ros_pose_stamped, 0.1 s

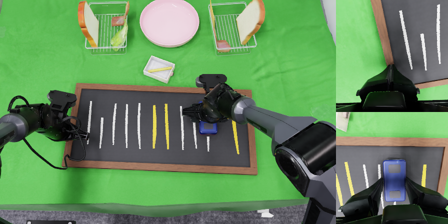R 352 -123 32, 22 0 -98, -1 -100 0, 52. L 300 289 28, 15 -3 -99, -24 -97 0, 0. Camera 13 6 871, 39 -1 -92, -1 -100 1
right_pose: {position: {x: 0.3523, y: -0.1231, z: 0.0319}, orientation: {x: 0.994, y: -0.005, z: 0.109, w: 0.002}}
right_gripper: {position: 0.0521}
left_pose: {position: {x: 0.3001, y: 0.2890, z: 0.0279}, orientation: {x: 0.990, y: -0.119, z: 0.075, w: 0.008}}
left_gripper: {position: 0.0000}

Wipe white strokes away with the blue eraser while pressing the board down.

right_pose: {position: {x: 0.3061, y: -0.1240, z: 0.0248}, orientation: {x: 0.994, y: -0.002, z: 0.109, w: -0.001}}
right_gripper: {position: 0.0110}
left_pose: {position: {x: 0.2972, y: 0.2896, z: 0.0236}, orientation: {x: 0.991, y: -0.118, z: 0.069, w: 0.008}}
